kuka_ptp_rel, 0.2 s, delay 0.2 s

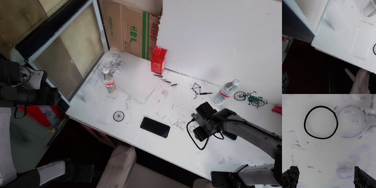R joints 31 92 52 -52 0 0, 214 -273 44, -2 -1 -100, 50 -86 0, 65. L joints 13 77 99 -85 6 10, 270 448 321, 46 1 -89, 2 -100 0, 94. Camera -1 56 871, 48 1 -88, 4 -100 1

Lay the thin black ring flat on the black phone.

R: PTP_REL {A1 0.48, A2 2.50, A3 1.29, A4 1.19, A5 0.29, A6 0.04}
R: GRIP(64.5)
